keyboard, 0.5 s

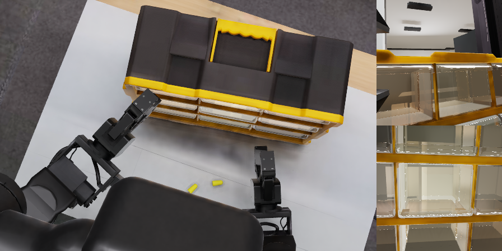R 154 1100 144, -4 -21 98, -3 -98 -21, 103. L -65 950 207, 69 -14 72, 3 99 16, 66. Camera 1248, 0 99 16, 100 0 0

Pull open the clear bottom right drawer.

R> d26 f4 w1 i6 e3 l1 L> d6 r1 s7 i8 e1 l1 x1
